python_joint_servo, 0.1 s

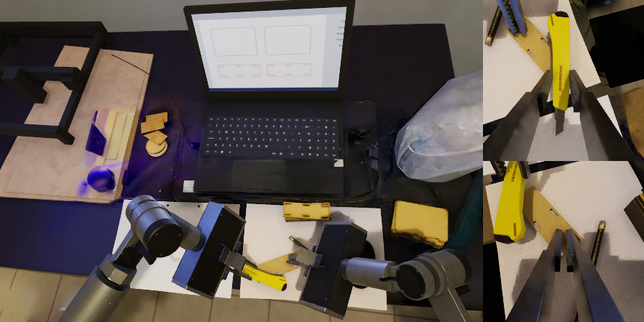R joints 149 -102 -121 -32 50 67 -56, 498 52 19, 14 57 -81, 97 -25 0, 5. L joints -125 -93 120 -71 -42 94 71, 462 142 35, -12 -45 -89, -96 26 0, 20. Camera 378 28 809, 39 20 -90, 14 -98 -15
right.servo_j([2.601, -1.774, -2.107, -0.556, 0.871, 1.173, -0.981])
right.gripper.move(0.005)
left.servo_j([-2.182, -1.628, 2.097, -1.231, -0.725, 1.645, 1.239])
left.gripper.move(0.020)

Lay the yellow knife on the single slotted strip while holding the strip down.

right.gripper.move(0.004)
left.servo_j([-2.186, -1.637, 2.102, -1.224, -0.717, 1.639, 1.229])
left.gripper.move(0.009)
